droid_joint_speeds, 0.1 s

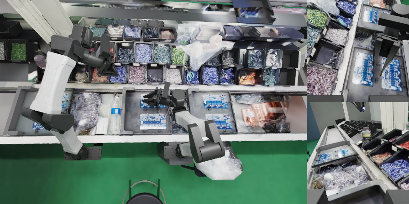R joints 12 90 27 55 -63 4, 288 -62 229, 26 96 -6, 95 -27 -18, 24. L joints -15 115 131 -85 49 53, 361 73 372, 2 -78 -62, -98 -15 15, 3. Camera 36 -67 956, 31 -6 -95, -1 -100 6

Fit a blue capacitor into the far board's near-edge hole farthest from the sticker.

[0.00, 0.00, 0.00, 0.00, 0.00, 0.00, 0.68, -0.03, -0.09, -0.24, 0.03, 0.25, 0.15, 1.00]
